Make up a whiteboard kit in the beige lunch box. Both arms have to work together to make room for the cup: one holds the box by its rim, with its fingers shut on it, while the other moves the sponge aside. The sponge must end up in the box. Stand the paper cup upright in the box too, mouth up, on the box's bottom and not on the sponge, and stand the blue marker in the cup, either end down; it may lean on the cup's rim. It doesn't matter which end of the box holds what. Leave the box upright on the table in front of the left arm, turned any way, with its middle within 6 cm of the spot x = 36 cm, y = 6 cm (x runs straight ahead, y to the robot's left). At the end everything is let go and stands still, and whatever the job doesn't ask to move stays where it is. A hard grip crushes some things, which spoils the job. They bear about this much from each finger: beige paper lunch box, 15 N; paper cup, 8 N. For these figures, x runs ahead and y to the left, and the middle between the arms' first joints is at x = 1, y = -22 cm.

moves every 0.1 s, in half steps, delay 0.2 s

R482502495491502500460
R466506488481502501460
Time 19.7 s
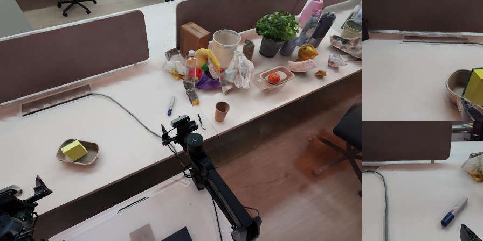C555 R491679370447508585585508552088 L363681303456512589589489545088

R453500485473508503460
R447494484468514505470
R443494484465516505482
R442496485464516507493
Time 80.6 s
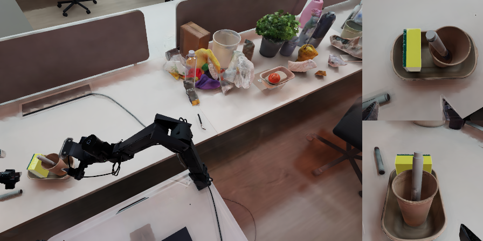C555 R392684326407537505506501600087 L356672306498581559600500504055

done
